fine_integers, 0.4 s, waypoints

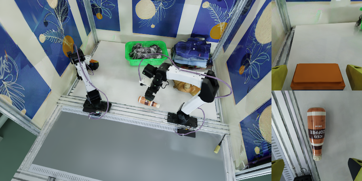R 93 -69 152, 4 19 -98, 97 -23 -1, 92. L 415 492 50, 97 -19 -16, -19 -98 1, 85. Camera -502 -85 981, 58 12 -81, 20 -98 0
9295,-6894,15192,-23598,-18639,-2267,9186,41501,49163,4968,22902,-2043,19400,8481

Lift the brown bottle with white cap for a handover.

9291,-6907,15193,-23598,-18636,-2270,9204,38301,47590,11272,22930,-1993,19259,8564
